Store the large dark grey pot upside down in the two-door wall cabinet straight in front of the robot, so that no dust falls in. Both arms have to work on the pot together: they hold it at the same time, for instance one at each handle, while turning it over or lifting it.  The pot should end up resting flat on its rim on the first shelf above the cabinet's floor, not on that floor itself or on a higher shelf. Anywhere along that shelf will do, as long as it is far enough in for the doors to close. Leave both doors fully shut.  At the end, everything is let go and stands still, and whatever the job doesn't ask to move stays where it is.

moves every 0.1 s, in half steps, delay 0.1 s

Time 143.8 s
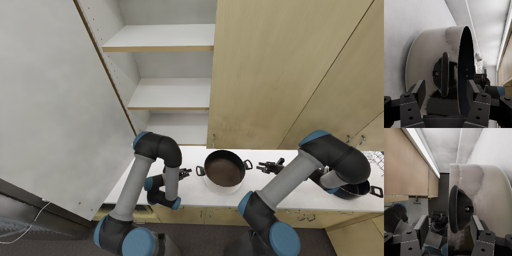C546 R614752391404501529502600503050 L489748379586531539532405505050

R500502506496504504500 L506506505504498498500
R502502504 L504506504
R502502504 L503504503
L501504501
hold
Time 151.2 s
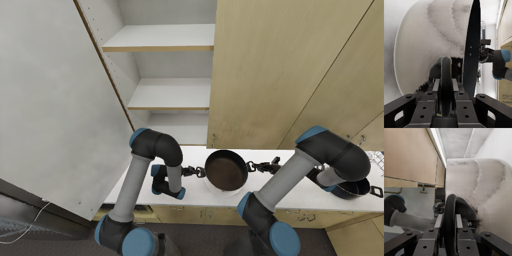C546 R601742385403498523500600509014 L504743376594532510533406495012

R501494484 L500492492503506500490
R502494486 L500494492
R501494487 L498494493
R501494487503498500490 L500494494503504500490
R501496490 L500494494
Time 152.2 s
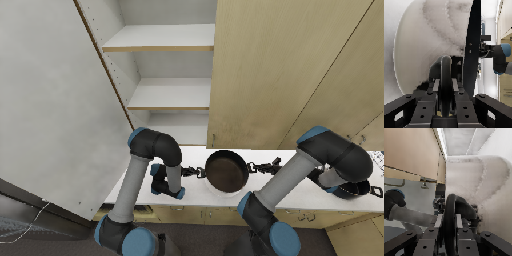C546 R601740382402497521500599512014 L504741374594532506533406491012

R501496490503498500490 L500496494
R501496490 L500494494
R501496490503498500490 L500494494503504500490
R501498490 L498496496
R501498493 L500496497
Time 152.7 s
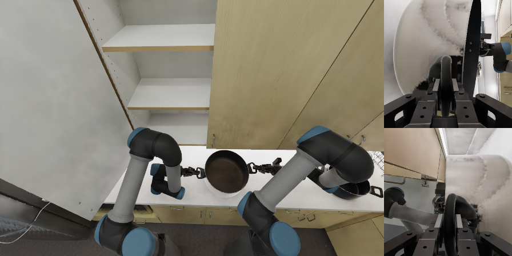C546 R601740381402497520500599514014 L504741374594533505533406490012

R501498496
hold
hold
hold
R501494487504496498490 L500494492503504500490
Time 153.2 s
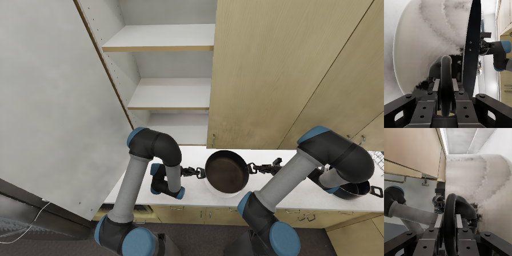C546 R601739381402497519500599514013 L504740373594532505533406489012

R500490476508494500490 L498488485506510500490
R500484467513492498490 L499484477507514498490
R500480462515492498490 L497480473510516498490
R500478459515490498490 L499478472510518498490
R501478457515490498490 L499478469511518499490
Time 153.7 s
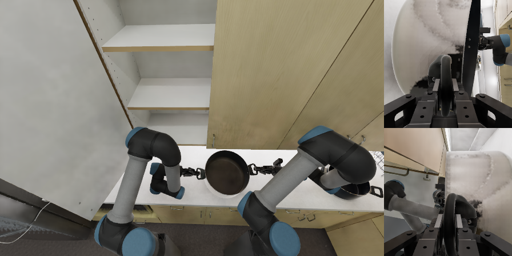C546 R601738377401497516500598519013 L504738371595532501532406484012

R500482465513492498490 L499482475508514500490
R500482465514492497490 L499482475511514499490
R500482465514492497490 L499482472511516499490
R500480462517490496490 L499480469513516498490
R500480459518490495490 L498480466513518498490
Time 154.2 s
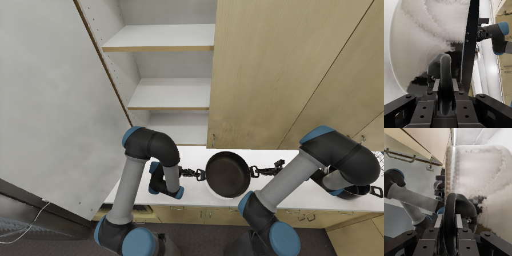C546 R601735371401497511500597526013 L504735367595532494529407476012

R499478456518490495490 L498478466514518499490
R500480459518490495490 L497480468513518498490
R500480459518490495490 L498480466514518499490
R498480460520488493490 L497480465515518498490
R498480458522488493490 L496480463518518498490
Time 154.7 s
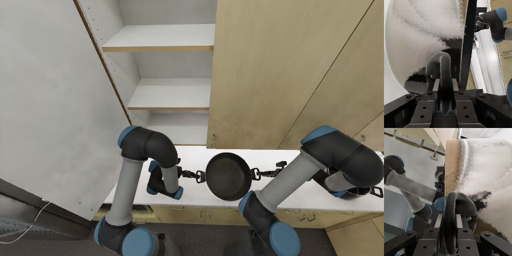C546 R600731365400498505500594535014 L503732362594531488526409467012

R498480458522488493490 L497480462518518498490
R497482456522488493490 L495478461518518498490
R498486466518490495490 L497484470515514498490
R497486468518490492490 L496484469515516498490
R496486466520490493490 L494484468517516499490
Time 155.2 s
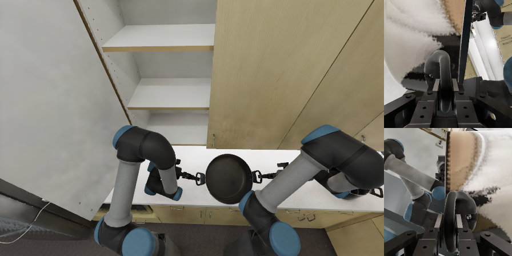C546 R600728358400501499500589545014 L503729357593532482522413457012

R496484463522488491490 L494482465518518498490
R494484459524486492490 L493480461521518498490
R496486463522488491490 L496482463518516498490
R494486462522488491490 L493482464521516498490
R491486462524486489490 L491482462521518498490
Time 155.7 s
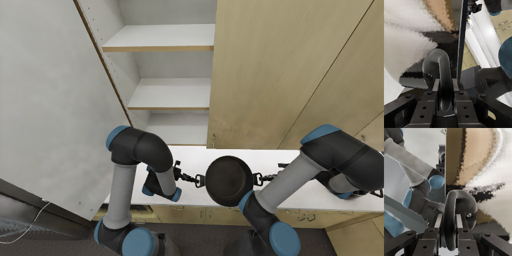C546 R599725353400505493500584554014 L502726352592533478517417447012

R490484461525486488490 L490482461523518499490
R488484459525486488490 L488482459523520499490
R490488466521488489490 L490486466520516499490
R486488468521488489490 L486486468520516499490
R483488468522488488490 L483486468521514500490
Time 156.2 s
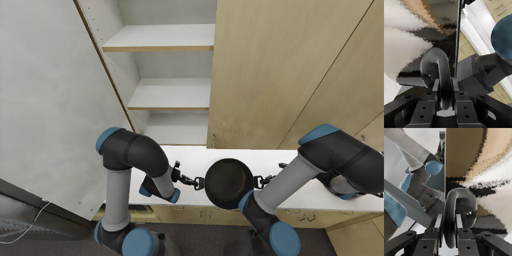C546 R597723347402512487501577564014 L500723346590535473511424436012

R482488467523486486490 L480486466523516502490
R479486464526484486490 L477486466524516500490
R483490471521488489490 L482490473518512501490
R480490474521488486490 L478490474520512502490
R476490476521488486490 L475490477520512502490
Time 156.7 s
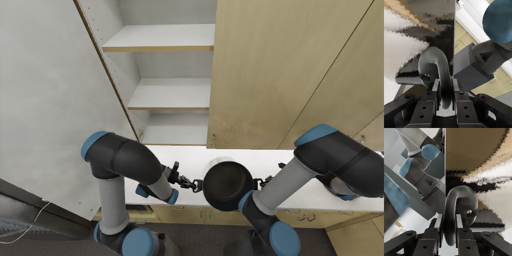C546 R595721341404520482500569573014 L497721341588538470505431428013

R472490474522486485490 L471488476521512503490
R468488473525486482490 L466488475523512505490
R465488476525486482490 L462486476524512506490
R461488481526486480490 L459486479526510507490
R458488483526486480490 L457486482526510507490
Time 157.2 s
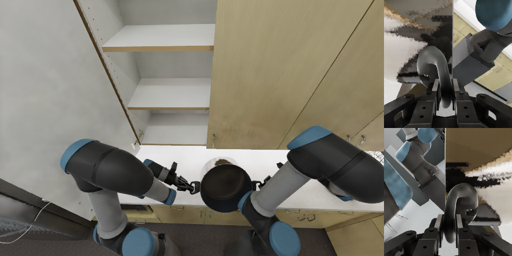C546 R591719337407529478500560580014 L493719338585542469501440420013

R457488488526486480490 L456486486526510507490
R456488492526486480490 L454488491526508507490
R455488496526488480490 L453488495526506507490
R455488499526490480490 L452488497524506509490
R453488504525490482490 L452486499524504509490
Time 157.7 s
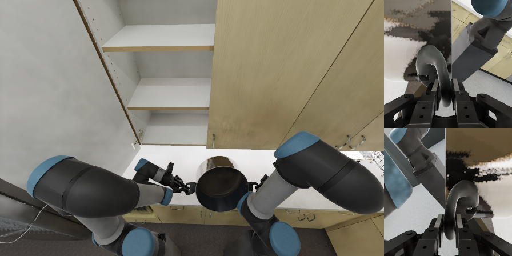C546 R584716335412541476500549587014 L486716336582549472499451413013

R461488505522492485490 L457488499522504509490
R459488509522492485490 L458488502520504508490
R459488512522494485490 L456488503520502508490
R458486513523494486490 L455488505522502509490
R457486515523494486490 L455486508523500507490
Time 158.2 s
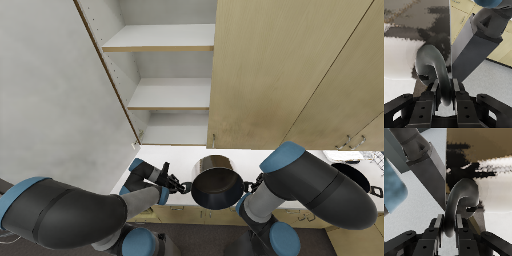C546 R578714335417551478499539592014 L480714336580555476499461408014

R457486515523494486490 L454486509524500509490
R467490513519494488490 L465490509519500506490
R467488516518494489490 L464490507517500508490
R467488516518496489490 L464488507517500508490
R463486517521496489490 L461486507519500509490
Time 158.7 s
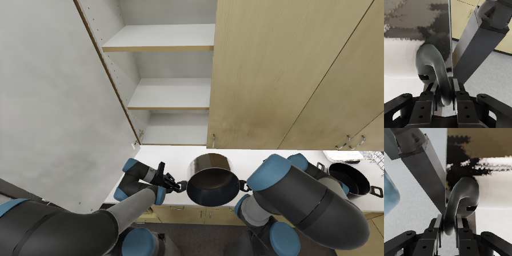C546 R572712337421559481499529596014 L474712336578560482500471404014

R461486519522496488490 L457484509520500508490
R458484519524496489490 L455484511522498509490
R464486519521496489490 L461486510520498508490
R464484519522496491490 L461484510520498508490
R463484520522496491490 L461484510520498508490
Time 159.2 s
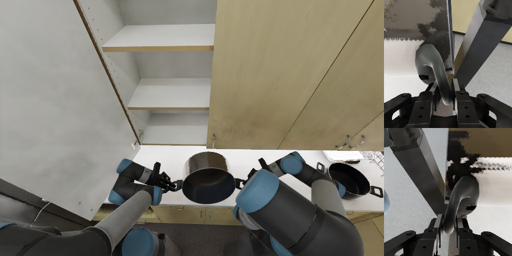C546 R566710338425565485498520598015 L468710337576564488501481402014

R461482519522496491490 L458482510522498509490
R460482520524496489490 L457482509522498509490
R459480522524496489490 L455480511522498509490
R463482520522496491490 L459482509520498508490
R463482520522498491490 L459480512522498509490
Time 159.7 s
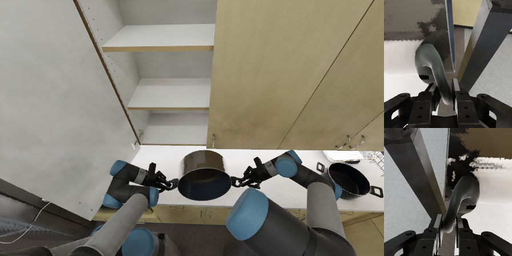C546 R560707341429570491496509600015 L462707338573568496503491400014

R463480520524498492490 L459478512522496509490
R461478522524498492490 L459476512523496510490
R461476522525498493490 L458476510523496510490
R461476522525498493490 L457474512523496510490
R463478520522498493490 L461478510522496509490
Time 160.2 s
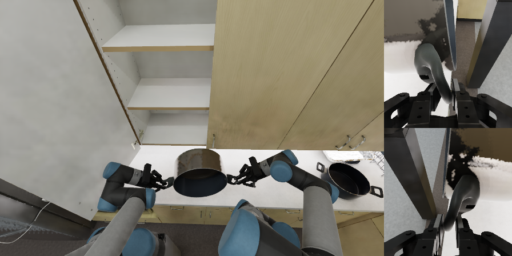C546 R555705343432573498495498600015 L456704339570571505504503400014

R463476520522498493490 L461476510522496509490
R464474521525498493490 L461474510522496509490
R464470521525498493490 L461472510523496510490
R464470521527498495490 L459470512523496510490
R463468523527498495490 L459470512523496510490
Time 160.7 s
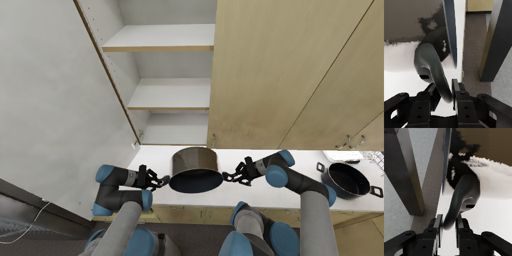C546 R549701345434575506494487599015 L451701339567573514506514401014

R466472520524500495490 L464472510522496509490
R468468520524500495490 L465470511522496509490
R468466520525500496490 L465468511522494509490
R468464520525500496490 L465466514523494510490
R467462521527500497490 L465464514523494510490
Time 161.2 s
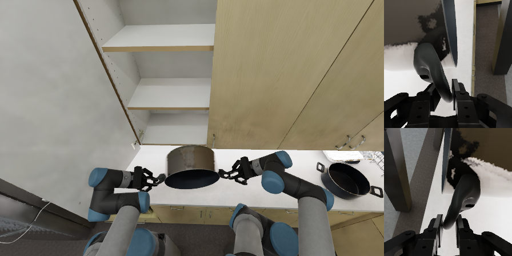C546 R544697347436576514493476597015 L446697340564573523507525403014

R468462523527500497490 L464462516525494512490
R471464520524498498490 L468466514520496510490
R473462521524500498490 L468464514522496509490
R474460520524500498490 L470462516522494509490
R474458520525500499490 L470458516523494510490
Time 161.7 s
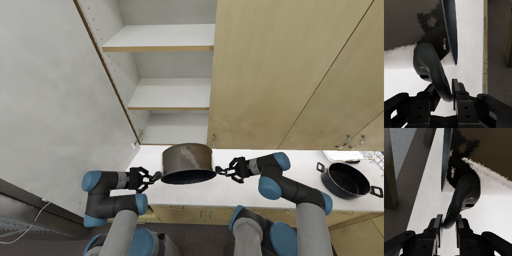C546 R540693349438575523492465593016 L441692341560573532507536407014

R474456520525500499490 L470456516525494512490
R473454518525500499490 L468454517525494512490
R475458518524500500490 L470458516523494510490
R475456518524500500490 L472458515522494509490
R477454517524500500490 L472456515522494509490
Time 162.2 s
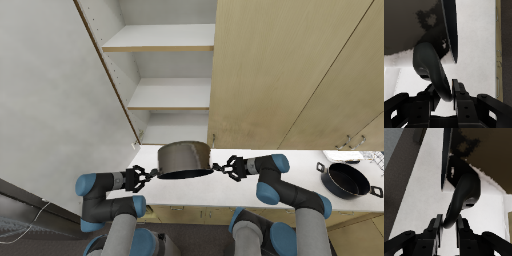C546 R536687351438572532492454589016 L438686343556571542508546412014

R477452517524500500490 L472454515523494510490
R477450517525500499490 L472452515523494510490
R477450517525500499490 L472450515523494510490
R480450516525500499490 L472450515523494510490
R480448516524500500490 L475450515523494510490
